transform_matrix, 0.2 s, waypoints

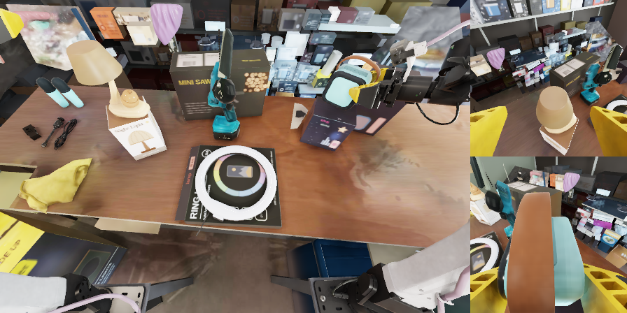R 473 -354 260, 61 72 -33, 75 -66 -4, 64. L 428 376 435, 80 -51 -30, -55 -83 -6, 93. Camera 63 -7 548, 54 -2 -84, -2 -100 1
right matrix: 0.246 0.752 0.611 0.473 0.228 -0.658 0.718 -0.354 0.942 -0.037 -0.333 0.260; gripper: 0.064
left matrix: 0.221 -0.552 0.804 0.428 -0.212 -0.832 -0.512 0.376 0.952 -0.057 -0.301 0.435; gripper: 0.093

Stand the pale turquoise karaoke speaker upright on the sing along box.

right matrix: 0.202 0.747 0.633 0.484 0.196 -0.664 0.721 -0.377 0.959 -0.022 -0.281 0.246; gripper: 0.023
left matrix: 0.238 -0.541 0.807 0.424 -0.208 -0.840 -0.502 0.378 0.949 -0.048 -0.313 0.433; gripper: 0.094
